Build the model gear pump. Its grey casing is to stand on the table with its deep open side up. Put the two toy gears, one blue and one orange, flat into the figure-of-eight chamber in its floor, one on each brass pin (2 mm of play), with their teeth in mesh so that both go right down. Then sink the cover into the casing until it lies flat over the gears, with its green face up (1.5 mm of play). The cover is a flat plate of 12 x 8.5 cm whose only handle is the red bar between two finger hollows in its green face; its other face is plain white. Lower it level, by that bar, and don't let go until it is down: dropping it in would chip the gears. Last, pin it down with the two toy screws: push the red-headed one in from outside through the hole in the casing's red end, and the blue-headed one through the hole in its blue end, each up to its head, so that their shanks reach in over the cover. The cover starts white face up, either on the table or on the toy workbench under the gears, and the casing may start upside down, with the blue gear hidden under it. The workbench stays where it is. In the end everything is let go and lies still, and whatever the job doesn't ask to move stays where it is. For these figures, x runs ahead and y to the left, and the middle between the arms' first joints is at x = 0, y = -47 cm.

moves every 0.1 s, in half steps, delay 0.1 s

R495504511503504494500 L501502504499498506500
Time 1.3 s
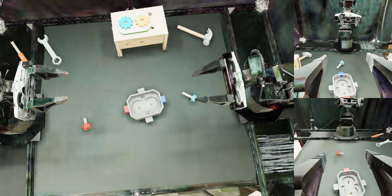C576 R531631288401502486486496599060 L451624286599494513512494401060

R489506523505508489500 L503504508499496510500
R473510557510520471500 L509502523499492522500
R459510586511530457500 L514498534498490534500
R448516608511536441500 L517502542496486546500
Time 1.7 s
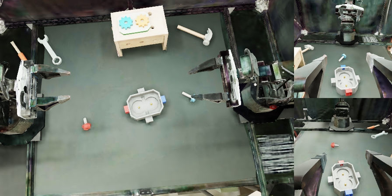C576 R529635293402516492491492599060 L452627288599506515516495401060

R445518618510534433500 L518504547493486554500
R446518622505530428500 L518504547493486558500
R447518620499528425500 L516504548490486561500
R449516621495526427500 L516502548486488561500
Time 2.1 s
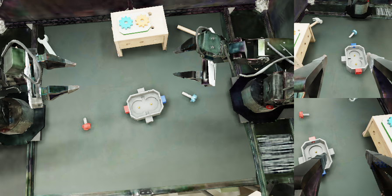C576 R519642313419557512505487599060 L455631296589540522524498403060

R449514621493522427500 L516502548484488563500
R448512623489516430500 L514502546482490564500
R450510625486514434500 L515500542482492564500
R451508621483512439500 L515498544482492562500
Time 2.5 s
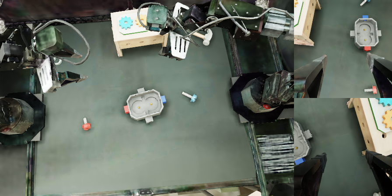C576 R509649332456589514509488599060 L457634304563575521531500405060

R453506621483510445500 L515500544480494562500
R453506619482508453500 L513496542479494558500
R453504619483506462500 L511496542479494554500
R463504600489504476500 L508490531485496538500
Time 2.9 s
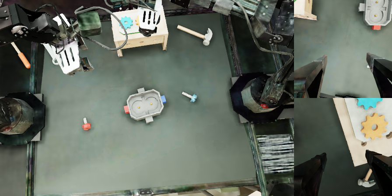C576 R499656352491600504510497599060 L459637312528596510535500406060

R473504585493504489500 L508486519489498525500
R485494553 L505482509495500509500
R496488532 L501482506
R500474516505502507500 L502478502503500494500
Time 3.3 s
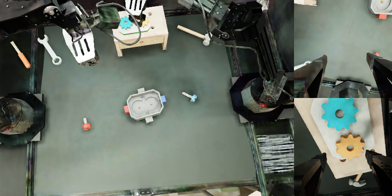C576 R494663364503600498511502599060 L460639315510599503536499407060

R500468512505502507500 L500480502503500494500
R501462510505500507500 L500480502503500494500
R503462508505500507500 L500478502503500494500
R503462508505502509500 L500482500503500494500
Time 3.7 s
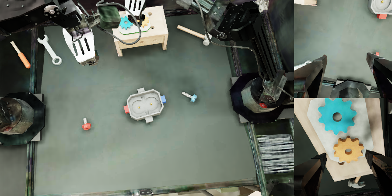C576 R494664365503600497510502599060 L461638315511599503536499407060

R503460506505502509500 L498484500
R503462506505502507500 L498488500
R507468507503502504500 L498494500
R504480502
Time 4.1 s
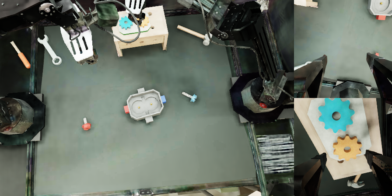C576 R494662365502600499511501599060 L460636315512599504536499407060

R501484504
R502492502
hold
hold
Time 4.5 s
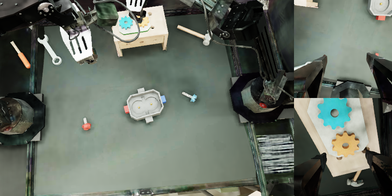C576 R494660366500600500511500599060 L460636315513599504536499407060

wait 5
R500502498 L493500509500490500500
R500506500 L486498518500482500500
R504510499500502500500 L466496548500458502500
R508518499 L446496574500438502500
R508524499500504500500 L434498589500426502500
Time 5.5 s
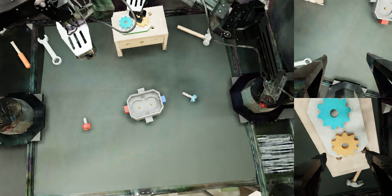C576 R494660366500600500511500599060 L458635320513599506551499414060

R508530501 L432496588500424502500
R506534501 L449498566500442502500
R506538501 L464498546500462502500
R504536499 L485498522500482502500
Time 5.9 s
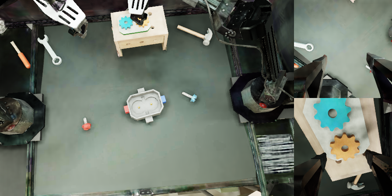C576 R495664366499600500512500599060 L447635333509599511581499441060

R502532498 L495500509500492502500
R502526498 L500504504
R504520497 L501502504
R504514497 L501502504
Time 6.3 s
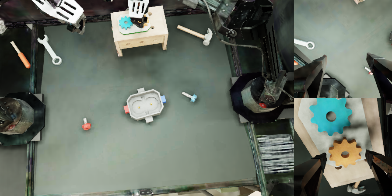C576 R495668366499600500512500599060 L446634335508599511583499445060

R504510499 L501502504
R502508498 L500504504
R502508498 L500504502
R502508498
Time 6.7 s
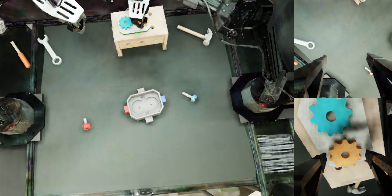C576 R495668366499600500512500599060 L446634335507599511584500445060

R504508499
R502506498498502498478
R500504500498502500478
R500504500498500500487
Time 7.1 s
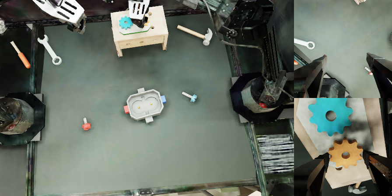C576 R495669366500600500513500599051 L446634335507599511584500445060

R500504500500500500488
R498504500500500500488
hold
R500502498
R496500500
R498492500
R496482501
R496466481500496500490
R501460462500492500490
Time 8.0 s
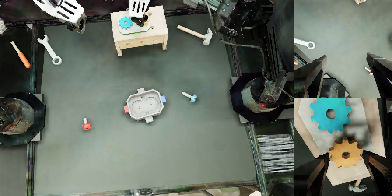C576 R495667366500600500513500599051 L446634335507599511584500446060

R504462418502484502490
R507464382501478504490
R510494356502470502490
R513522350500468498490
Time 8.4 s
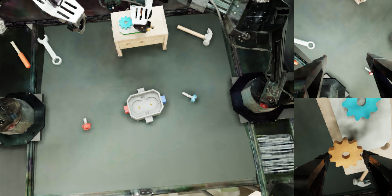C576 R498662353500600499505501600051 L446634335507599511584500446060

R516544353498468498490 L511506509
R518556355498468498490 L522512519
R518560355500466498490 L549526540
R518560355500464500490 L571538559
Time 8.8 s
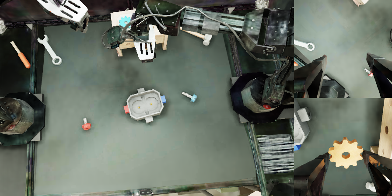C576 R500669331502600499489501599051 L448635337507599511584500446060

R520562355500464500490 L591548576
R520562359500464502490 L600550583
R517564379502468502490 L604552586
R515560399501472504490 L602550583
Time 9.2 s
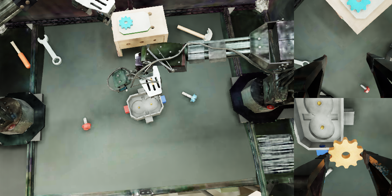C576 R504681303502600499466501594051 L464645351506599511584500446060

R510548439500484502490 L584550569
R506536468500492500490 L569546557
R505524489 L542530536
R505518495 L520518515
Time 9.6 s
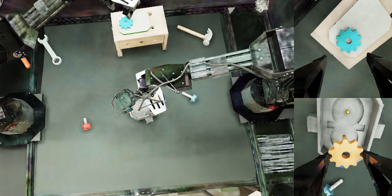C576 R505687293499600499457500590051 L479656363506599510585501447060

R505514495 L507500505
R505514495 L504492502
R505514495 L502490500
R505516495 L502488500
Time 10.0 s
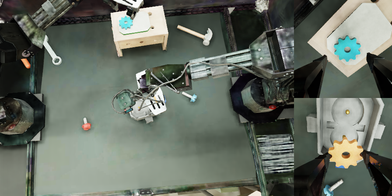C576 R505687293499600499457500590051 L480658364506599510585501447060

R505512495 L500488500
R502508496 L502486500
L500486498
L500488500
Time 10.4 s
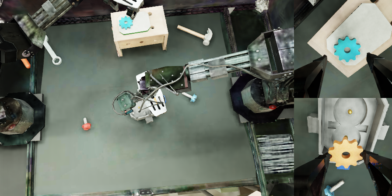C576 R505689292500600499457501590051 L481659365506599510584500446060

L500488498
L500488498
L500490498
L500490498
L500492500
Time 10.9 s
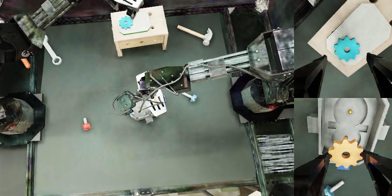C576 R505689292500600500457501590051 L481658365507599511584500446060

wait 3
R500502502 L500502498
R500504500 L499504496
R496510503500502504490 L499510492
R496514503 L500518486
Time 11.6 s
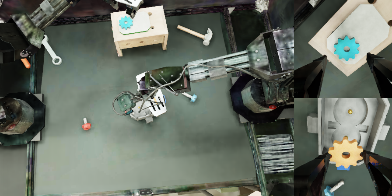C576 R505689292500600500457500590051 L481657365508599511584500446060

R500526504 L500526486
R500534504 L500530486
R500538504 L502532486
R501536504 L501534488
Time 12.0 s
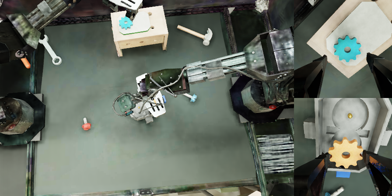C576 R505694292499600499457500590051 L480660364508599512584500446060

R501528504 L501536490
R501522504 L501538490
R502514502 L501534492
R501508504 L501532492
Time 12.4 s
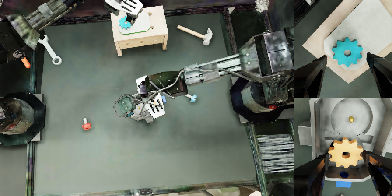C576 R505699292499600499457500590051 L480665363508599511584500446060

R501506504 L501526492
R503504504 L501520490
R503502504 L501514492
R503500504 L501510490
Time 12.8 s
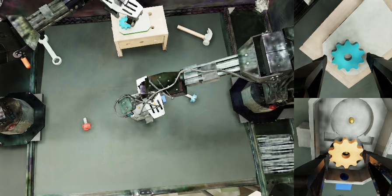C576 R505699292499600499457500590051 L480668364508599512584500446060

L499512492
L499508492
L501508492
L501504492
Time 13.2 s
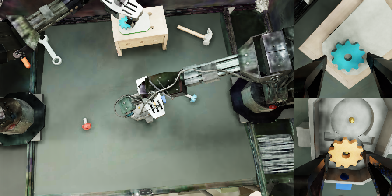C576 R505699292499600499457500590051 L480668363508599511584500446060

L501506494500502500477
L500504498500502500477
L500500500500502500487
L500500500500500500488
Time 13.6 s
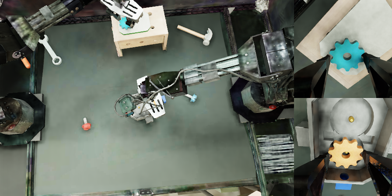C576 R505700293499600499457500591051 L480669362507599511584500446050

L500500502500500500488
L502500500
hold
L504494502
L505486505
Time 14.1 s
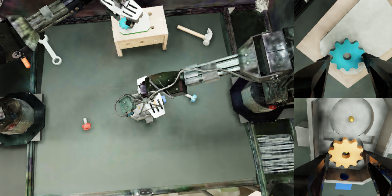C576 R505700293499600499458500591051 L480669362507599511584500446050

L506480497498506500490
L505476489498512504490
L509484457493532507490
L515492431491552511490
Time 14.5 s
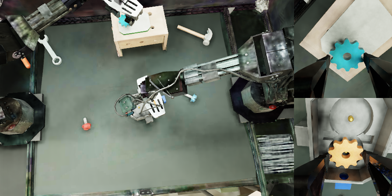C576 R505700293499600499458500591051 L480664361507599510581500441050

L520500408488566513490
R497498496 L519504398488572515490
R499498496 L510504417489556511490
R497498496 L505502442491538507490
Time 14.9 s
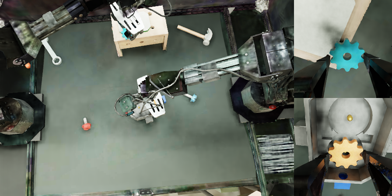C576 R505700293499600500458500591051 L484664346502600502552501414050

R499498496 L497502473496518503490
R497500496 L495500491498506502490
R497500496 L496500498
R499500496 L494502499
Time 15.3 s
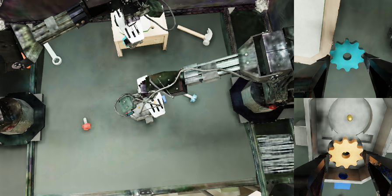C576 R505700293499600500458500591051 L485664341500600500541500409050

L496500500
R498498498
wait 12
R500500498500500502506 L487500492
L473500487
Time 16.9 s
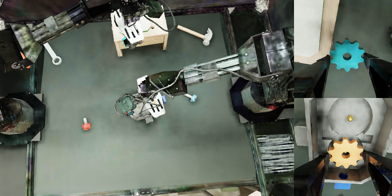C576 R505700293499600499458500591051 L484664341500600499541499409050

R500500500500500500514 L443498469500502500490
L415498455
R504502500 L394506444
L386520441500502498490
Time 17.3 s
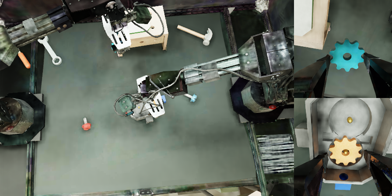C576 R504699293498600499458500591055 L473664334500600499540499408050

R504500502 L384546447
R502500502 L383566451
R498492502 L385580455
R496486500500500500496 L387584456
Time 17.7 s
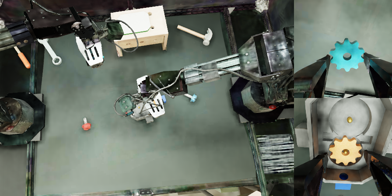C576 R505699293498600499458500591056 L452670324501600500538499408050

R492466499 L392584458500496504490
R486446498 L398582461499494506490
R479428509501510504500 L425564470498496504490
R477418523503520506500 L446548481
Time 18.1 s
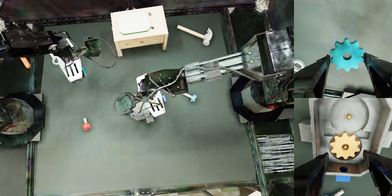C576 R505694293500600499458501591052 L435682316502600500540500408050

R471414557509544511506 L471532490
R465412586510564515506 L484522496497498506490
R461414614512578520505 L494514499
R462416626514586520500 L494514499
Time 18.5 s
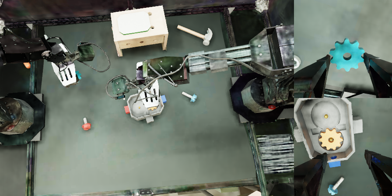C576 R501681302496600504486495599058 L430685314502600501540500409050

R463426634516588520500 L494516497497498506490
R466436639516590520500 L494516499497498506490
R468448643514590520500 L511514493
R470460645514590518500 L528510487
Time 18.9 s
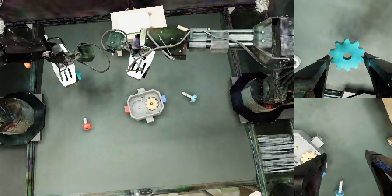C576 R495669324490598517541489590059 L430686314501600500541500409050

R471466648514590520500 L572502471500500498490
R471464648515590522500 L610496459503502492490
R474464640515586524500 L638494447503504490490
R477468632515580524500 L652494443505504489490
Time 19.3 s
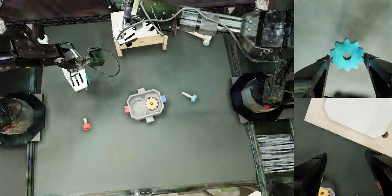C576 R490662348491595529584492553059 L441687309502600500542500409050

R481476600512558520500 L657494437505504491490
R489486573508538513500 L659492437505504489490
R491492541507520507500 L657492437503502488490
R493496523506508503500 L655492439503502490490
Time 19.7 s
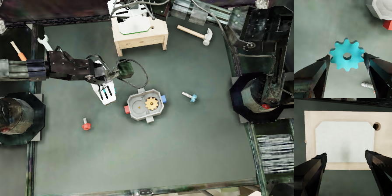C576 R488658363492592537598500522059 L467686299507600503542500409050

R496500514 L634500446503502490490
R497500512 L611506453505502493490
R499500512 L572508473503502492490
R499498510 L542508483
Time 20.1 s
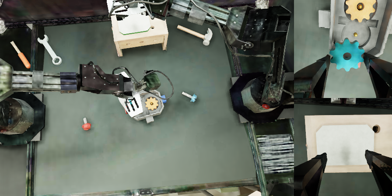C576 R487657364492592538598500520059 L488688291510599504541500409050

R499500510 L525502493
R499502506 L519494496
R499498506 L514490500
R500500504 L514488500
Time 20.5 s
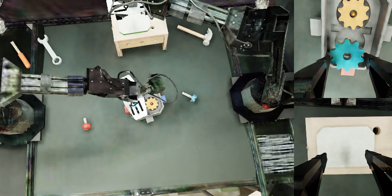C576 R487657365492592539598500520059 L491690290511599505541500409050

L510490499
L510490499
L508492499
L506492499
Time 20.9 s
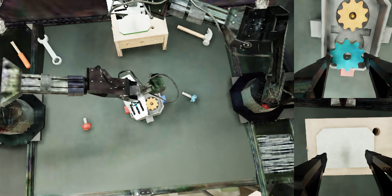C576 R487657365492592539598500520059 L491690290512599505541500409050

L504494497
L502498496
hold
hold
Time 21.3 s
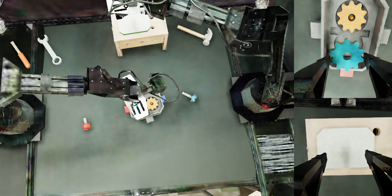C576 R487657365492592539598500520059 L492689290512599505541499409050

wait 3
R501502508
R498504516 L500502500500498500490
R496516536500502500500 L500508498502494500490
R495522554 L502514496502492498490
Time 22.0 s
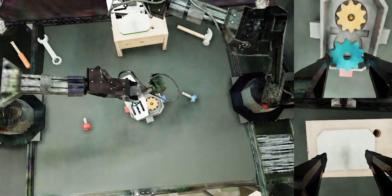C576 R486658366492591540598500519059 L492689289513599505542499409050

R495530570498504500500 L500526496
R493532574 L499538496500496500490
R494534564 L490550499
R495536552 L490550499
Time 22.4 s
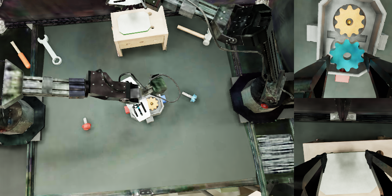C576 R485663378493592539599500517059 L494691289515599506545499411050

R495536526500500500500 L490542501
R505540521 L490536499
R516534514 L490528499
R522530505 L490524499
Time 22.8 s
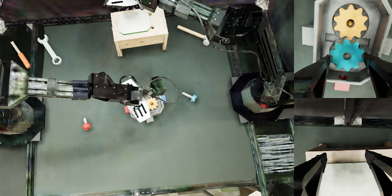C576 R482668380491591540598501518059 L494696289515599506545499411050

R522520501 L488518500
R518502502 L488516500
R516500500 L488516500
R514500502 L490514501
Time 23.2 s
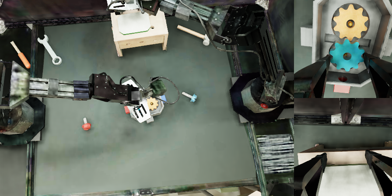C576 R483672380492591540598501518059 L494697289515599506545499411050

R514500500 L490512501
R514500502 L496506500
R512500501 L498504500
R510500503
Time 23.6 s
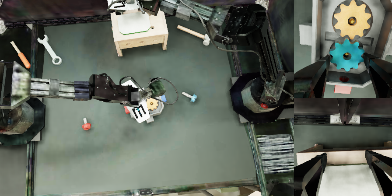C576 R484672380492591540598500518059 L493699289514599506545499411050

R508498501
R506500501
R504498497
R503500490
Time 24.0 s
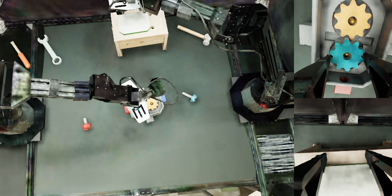C576 R485672380493592540599500517059 L493699289514599506545500411050

R503500472
R501498458
R499500443
R495498431
